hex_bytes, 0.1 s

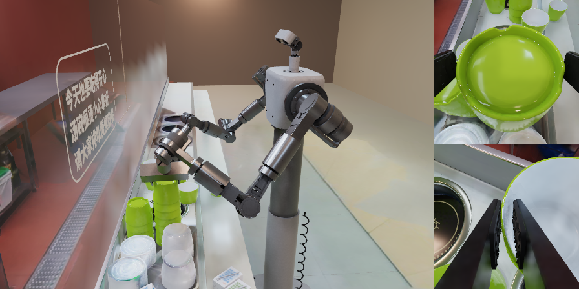R -318 744 1670, -60 70 -38, -53 0 85, 9. L -199 599 1223, -11 64 76, 99 0 14, 94. Camera 989, 0 34 94, 100 0 0

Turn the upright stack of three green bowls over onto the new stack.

8198027F5801809805FFF800800800800800800000
